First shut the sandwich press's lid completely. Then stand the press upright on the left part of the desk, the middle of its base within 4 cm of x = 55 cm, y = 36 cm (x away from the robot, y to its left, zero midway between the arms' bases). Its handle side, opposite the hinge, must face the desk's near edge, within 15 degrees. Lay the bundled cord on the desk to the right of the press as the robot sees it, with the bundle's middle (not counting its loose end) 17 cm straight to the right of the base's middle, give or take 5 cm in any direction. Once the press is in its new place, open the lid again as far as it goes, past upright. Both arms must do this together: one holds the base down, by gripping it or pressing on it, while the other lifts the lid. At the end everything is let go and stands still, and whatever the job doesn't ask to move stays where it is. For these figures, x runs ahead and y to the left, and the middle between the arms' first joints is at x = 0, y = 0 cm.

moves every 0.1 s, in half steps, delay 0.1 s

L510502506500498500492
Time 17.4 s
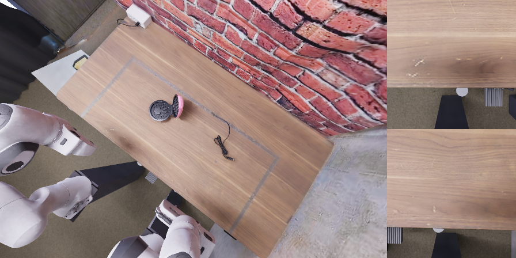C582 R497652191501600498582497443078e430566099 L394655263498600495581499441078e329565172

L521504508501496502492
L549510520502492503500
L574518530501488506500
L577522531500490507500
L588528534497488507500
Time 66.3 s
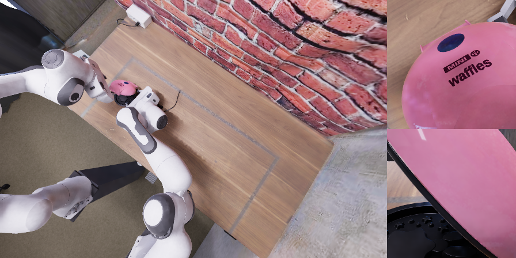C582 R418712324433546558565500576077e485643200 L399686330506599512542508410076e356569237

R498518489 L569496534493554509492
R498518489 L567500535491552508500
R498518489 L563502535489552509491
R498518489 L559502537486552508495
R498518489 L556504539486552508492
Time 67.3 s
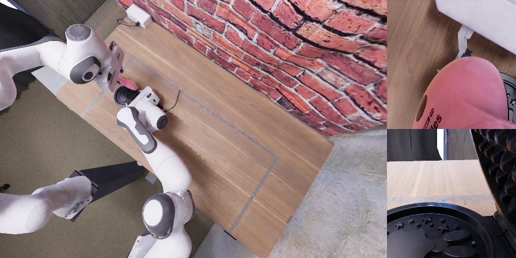C582 R418712324432546558565500576077e485643200 L414681339497600498478498402051e360577248

R498518489e495488503 L547514551481522507500
R498518489e493488504 L547516551481512507500
R498518489 L541518541484508505500
R498518489498496497500 L539520538487504505500
R498518489498496497500 L535520535487504505500
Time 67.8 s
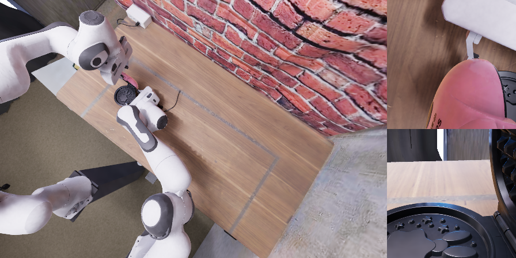C582 R418712324432546558565501576077e484642200 L418682345492599489469487406047e363585256

R498518489 L531518533489504504500
R498518489 L528516528491502505500
R498518489 L527516526491502505500
R498518489 L526516524491502505500
R498518489 L526516524491502505500
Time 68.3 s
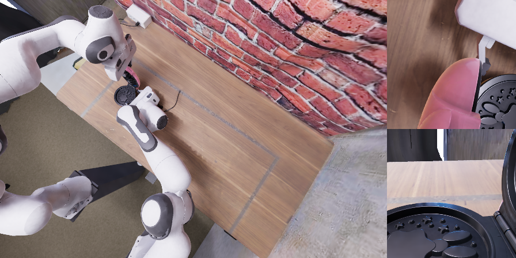C582 R418712324432546558565501576077e484642200 L421683348489598484469482407047e366591261

R498518489 L524514521493502504500
R498518489 L522514517495504503505
R498518489 L521514516495504503505
R498518489e495490503 L517510513495504503500
R498518489e495490503 L516508511
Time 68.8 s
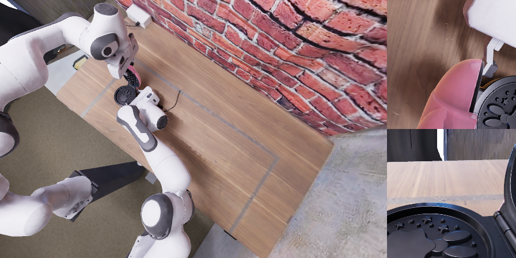C582 R418712324432546558565501576077e484642200 L422685351487597482469479407051e368595263

R498518489498496497500 L515508510
R498518489498496497500 L514508508
R498518489498496497500 L515508505
R498518489498496497500 L515506505
R498518489498496497500 L513506506
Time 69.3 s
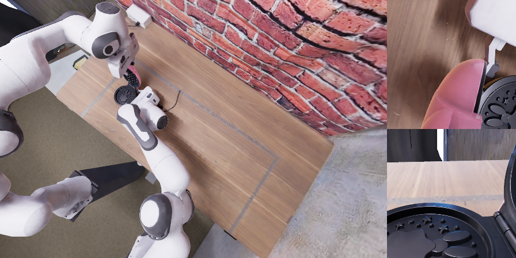C582 R418712324432546558565500576077e483641200 L423685351487597481469477408051e369597264

R498518489498496497500 L509504504
R498518489498496497500 L505504504
R498518489498496497500
R498518489498496497500
R498518489498496497500 L497496499
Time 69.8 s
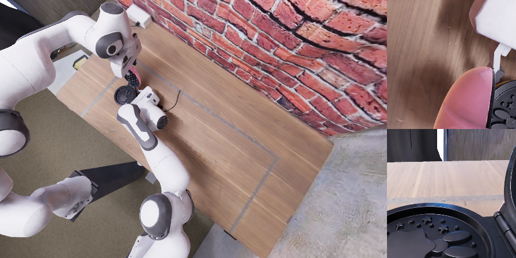C582 R418712324432546558565500576077e483641200 L425686352486597480468477408051e371599265

R498518489498496497500 L499496498
R498518489498496497500 L498498497
R498518489498496497500 L498498497
R498518489496496498500 L498498497
R498518489496496498500 L498498497
R498518489496496498500 L498498497
R498518489 L500486500
R498518489 L503472501
R498510489 L495444503502498499500
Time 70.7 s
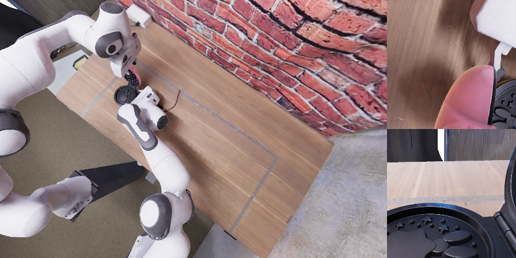C582 R418712324432545558565500576077e483641200 L424686352486597480468477408051e371599265

R498502489 L489420504
R498498489 L486420504502500496500
R506482483 L464426494503500493500
R516464476 L442440485505500492500
R520454474 L433456477504498491500
